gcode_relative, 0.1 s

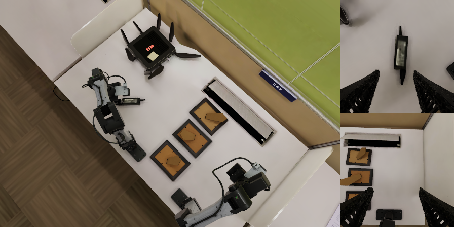R 278 -277 310, 49 -1 -87, 1 -100 1, 94. L 154 465 84, 30 -24 -92, -64 -77 -1, 73. Camera 38 -50 1384, 18 18 -97, 71 -70 0

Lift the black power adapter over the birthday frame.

T2 G91 G1 X0.0 Y0.0 Z0.0 A0.0 B0.0 C0.0 S72.0
